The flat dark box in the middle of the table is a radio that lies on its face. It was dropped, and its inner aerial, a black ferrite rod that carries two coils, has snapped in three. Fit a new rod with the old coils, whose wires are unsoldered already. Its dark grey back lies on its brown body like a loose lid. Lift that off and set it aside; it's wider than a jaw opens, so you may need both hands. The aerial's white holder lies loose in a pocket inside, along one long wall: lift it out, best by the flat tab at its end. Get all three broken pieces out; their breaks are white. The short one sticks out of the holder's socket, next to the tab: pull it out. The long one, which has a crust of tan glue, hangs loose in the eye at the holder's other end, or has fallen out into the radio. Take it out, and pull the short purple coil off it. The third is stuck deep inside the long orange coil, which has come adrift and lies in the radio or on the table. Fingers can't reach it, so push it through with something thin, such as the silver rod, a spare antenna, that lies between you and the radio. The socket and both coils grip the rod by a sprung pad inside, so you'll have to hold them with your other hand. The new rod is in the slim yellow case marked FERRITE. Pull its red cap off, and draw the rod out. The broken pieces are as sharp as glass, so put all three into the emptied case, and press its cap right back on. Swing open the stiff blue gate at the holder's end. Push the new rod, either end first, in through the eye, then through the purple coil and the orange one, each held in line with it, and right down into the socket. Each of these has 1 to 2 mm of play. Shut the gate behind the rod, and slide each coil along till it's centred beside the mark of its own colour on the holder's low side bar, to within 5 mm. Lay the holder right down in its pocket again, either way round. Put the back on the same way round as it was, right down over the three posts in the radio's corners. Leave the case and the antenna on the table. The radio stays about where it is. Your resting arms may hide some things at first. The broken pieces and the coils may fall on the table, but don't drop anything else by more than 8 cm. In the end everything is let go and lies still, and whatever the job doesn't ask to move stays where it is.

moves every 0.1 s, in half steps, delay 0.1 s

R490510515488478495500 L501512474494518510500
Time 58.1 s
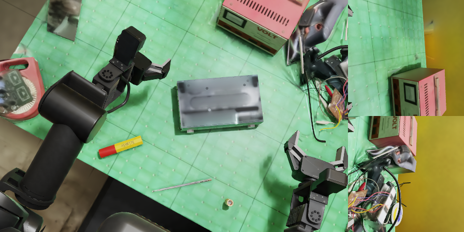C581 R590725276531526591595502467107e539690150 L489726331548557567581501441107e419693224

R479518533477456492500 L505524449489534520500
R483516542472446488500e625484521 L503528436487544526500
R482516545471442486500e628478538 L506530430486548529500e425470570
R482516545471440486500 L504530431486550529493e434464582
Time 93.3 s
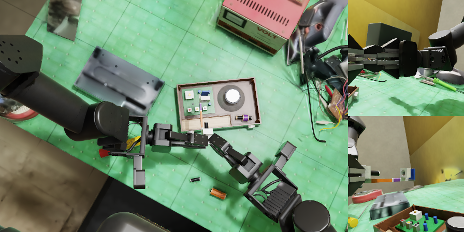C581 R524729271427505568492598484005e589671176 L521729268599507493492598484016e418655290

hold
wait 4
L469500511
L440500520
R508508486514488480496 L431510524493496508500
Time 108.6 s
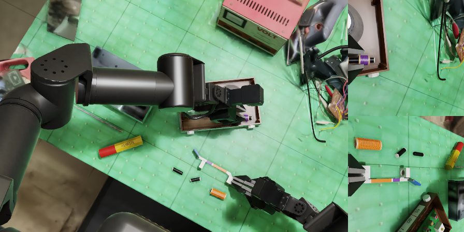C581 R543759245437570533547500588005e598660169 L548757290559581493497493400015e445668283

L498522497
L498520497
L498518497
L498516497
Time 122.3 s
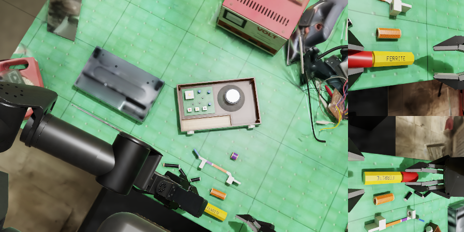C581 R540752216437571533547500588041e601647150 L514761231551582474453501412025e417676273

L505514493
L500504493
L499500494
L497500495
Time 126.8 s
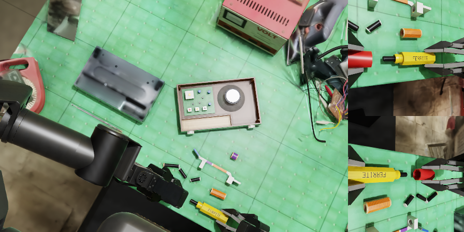C581 R533763220437571532546500589025e597658156 L501761237551581472453500412025e405669274

L390504565
L405504555
L439514535
L464524521
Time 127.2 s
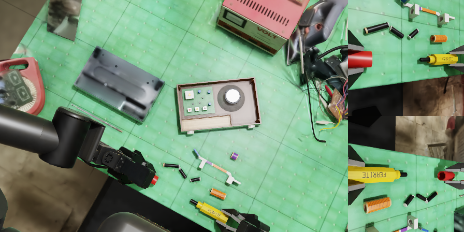C581 R533763220437571532546500589025e597658156 L482761248551582473453500412025e392659275

L487514505
L493506500
L498500497497500499514
L498500497497500499513
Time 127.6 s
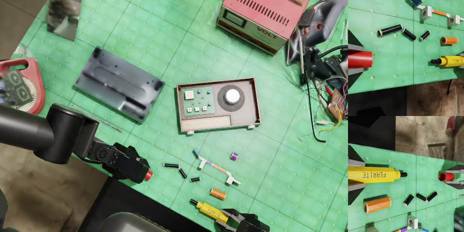C581 R533763220437571532546500589025e597658156 L480763250551582473453500412025e391658274

L497502499500500500511
hold
hold
hold
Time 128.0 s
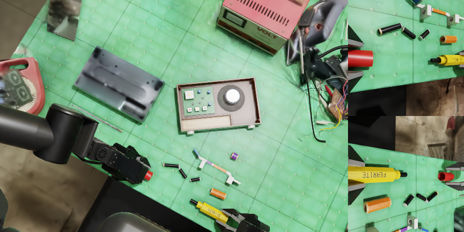C581 R533763220437571532546500589025e597658156 L479764249551582473453500412036e391658274

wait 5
L516490491502500503500
L531480482
L571474464504500507500
L590482456508500514500
L617478438507502512491
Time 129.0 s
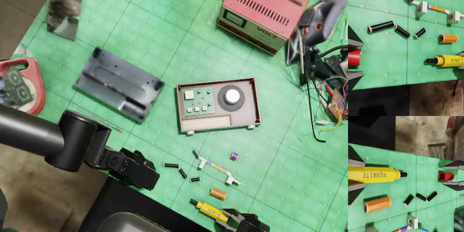C581 R533763220437571532546500589025e597658156 L485762245544586476454499411036e397662275

L618480437508502514491
L610480439507502512485
L599482443506500510489e614568458
L559490466503500505493e562540467
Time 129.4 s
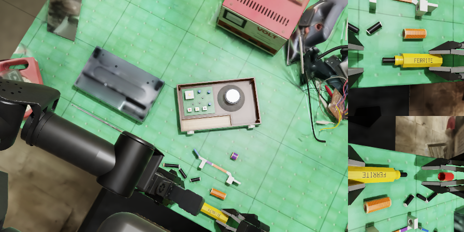C581 R533763220437571532546500589025e597658156 L505760235534593483454500411024e418675274

L527494478
L501502497
hold
hold
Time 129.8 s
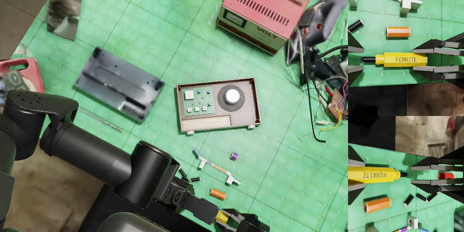C581 R533763220437571532546500589025e597658156 L511759232533593483454500411020e425680270

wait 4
L507514496
L513528495
L510528490
L506522490
L502512492
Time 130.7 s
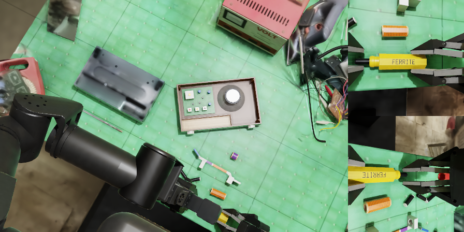C581 R533763220437571532546500589025e597658156 L513763231533593483455500411020e427681269

L500504496
L498500497499502498481
L498500497499502498481
L496502500500500500490
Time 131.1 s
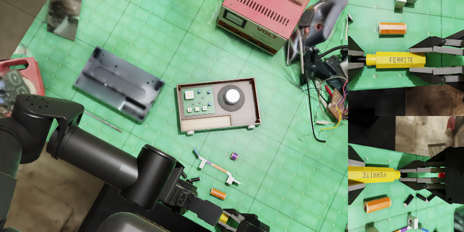C581 R533763220437571532546500589025e597658156 L513764230533593482454500411010e428681268

L497500502500500500491
L498500501500500500491
L498500501500500500491
hold
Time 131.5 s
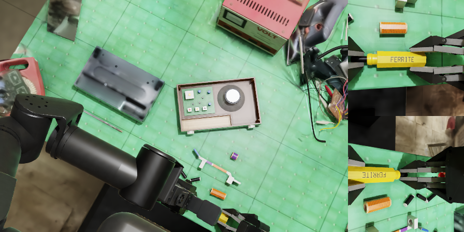C581 R533763220437571532546500589025e597658156 L513764230533593482454500411010e427681269

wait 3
L488500507
L475498512
L457498522
L447498528
L441500534
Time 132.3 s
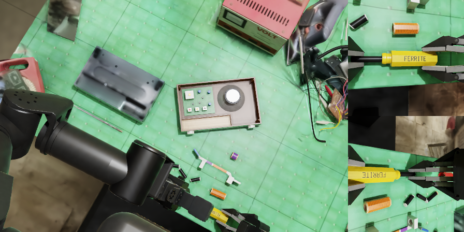C581 R533763220437571532546500589025e597658156 L507764233533593482454500411010e421678271

L440500532
L440500532
L440500532
L464500518
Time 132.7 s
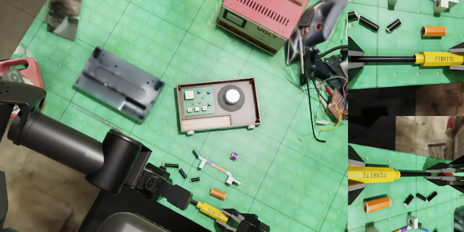C581 R533763220437571532546500589025e597658156 L495764240533593482454500411010e411673274

L490498506
L505496497
L504498500
hold
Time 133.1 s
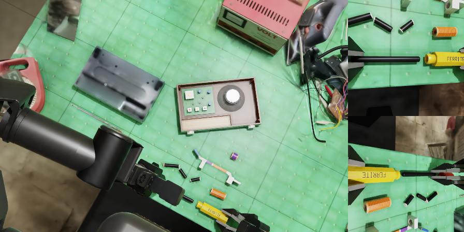C581 R533763220437571532546500589025e597658156 L491764241533593483454500411010e407670275

L503498498
hold
R500500500500500500514 L502474508
R500500500500500500512 L502448515
R500500500500500500510 L503444554
L503452581
R500468500 L503462614504500500491
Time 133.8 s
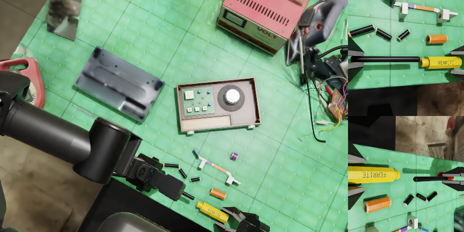C581 R533763220437571532546500589036e598657156 L491756247533593481453498412010e405666278

R499434503 L504468624
R507428528501500502500 L502504612
R514440552504500502500 L500538585504500500491
R526478589505500504500 L495566540
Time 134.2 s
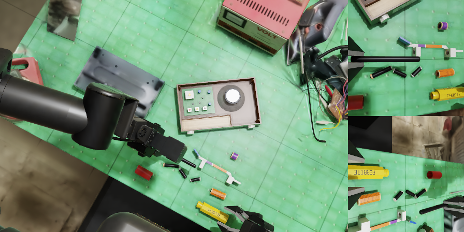C581 R534752223436570532546501589036e600653155 L492753267533593482453500412010e404658283

R531510614506500506500 L498576513
R532524629506502506495 L497550495e509528483
R531526627505502504495 L494520494e500514488
R529524619505502504493 L500504496
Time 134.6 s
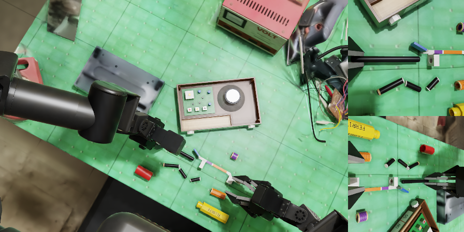C581 R540754245433566534546501589033e598659166 L492764271533593483452501412010e406662282

R526520610505502504495e459554569
R516512564e471534537
R503504521
R496504498
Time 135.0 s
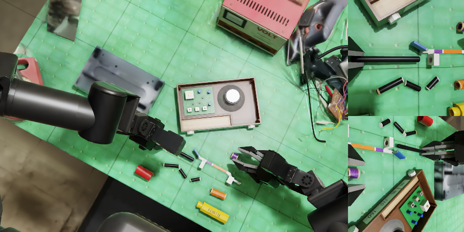C581 R545756262432564536547500588028e592667177 L492764271533593482452500412010e406662281

R496502498
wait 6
R495516503
R489530504
R488530502
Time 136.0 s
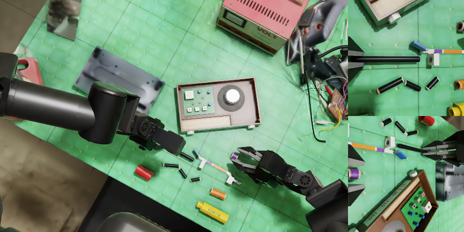C581 R544759262432564536547500588027e591669178 L492764271533593482452500412010e406662281

R491524501
R496514500
R497506499
R500502500500498500473
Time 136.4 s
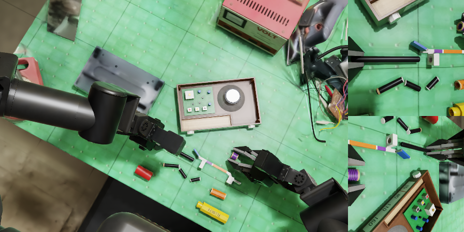C581 R542762263432564536547500588027e589671180 L492764271533593482452500412010e406662281

R500500500500498500473
R500500500500500500484
R500500500500500500484
R502500499500500500484
hold
R485488490
R467474482
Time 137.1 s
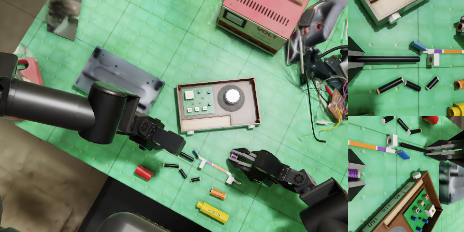C581 R542762262432564536547500588017e589671179 L492764271533593482452500412010e406662281

R436474465
R416480454
R426498455 L503500498
R447514468 L507500496
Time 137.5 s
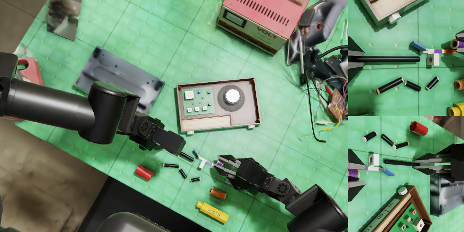C581 R529758256432564536547499588017e591669174 L492764271533593482452500412010e407663281

R475522484 L510500494
R484518493 L510500494
R490510503 L510500494
R485504506 L510500494
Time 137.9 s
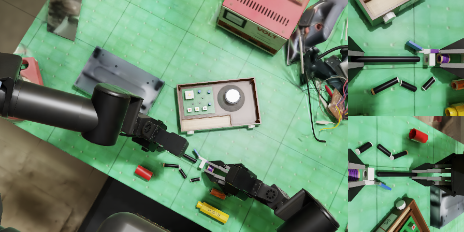C581 R525761254432564536546500589017e589671174 L494764270533593482452500412010e408663281

R489502504 L505500497
R496502500
hold
hold
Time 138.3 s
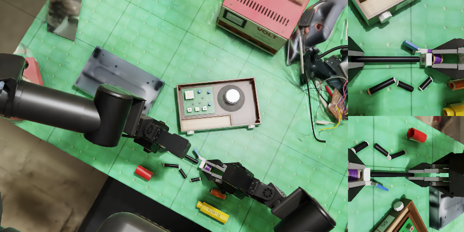C581 R523761254432564536546500589017e588672174 L495764269533593482452500412010e409664281

hold
R497502499500502500490 L502500496497498499491
L506502494
L510500494
L512500493
L514500492
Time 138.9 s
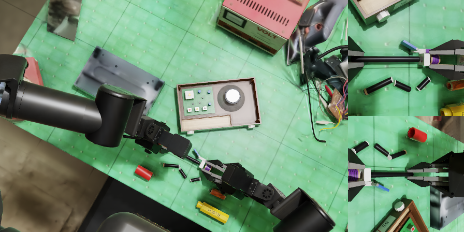C581 R523762254432564536547500588017e588672174 L496764268533593482453499412010e409665281

L516500491
L516498491
L516500491
L516500491
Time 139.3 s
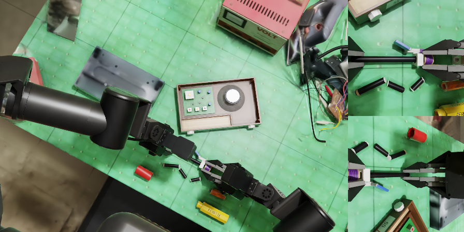C581 R523762254432564536547500588017e588672174 L499764267533593482453499412010e412666281

L517500490
L521500488
L523500487
L516498491
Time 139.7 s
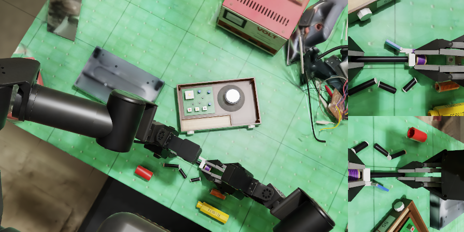C581 R523762254432564536547500588017e588672174 L502764265533593482453499412010e414667281

L507498496
hold
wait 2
R501500497500500500514
R501500497500500500509
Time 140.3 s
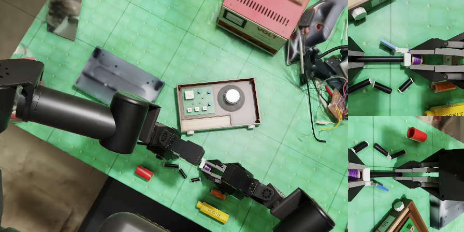C581 R523762254432564536547500588018e588672174 L503764264533593482453499412010e416668281

R502500499500500500507
hold
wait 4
R502476499
R502452496
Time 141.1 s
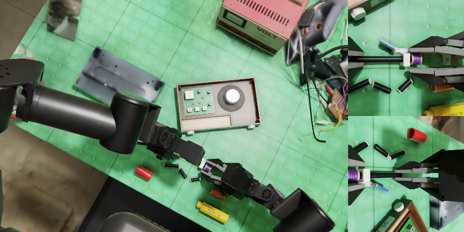C581 R523761254432564536547500588026e589671173 L504764264533592482453499412010e416668281

R513448479499496498500
R522456458499494494500
R530486436496490489505
R531510422496486489505
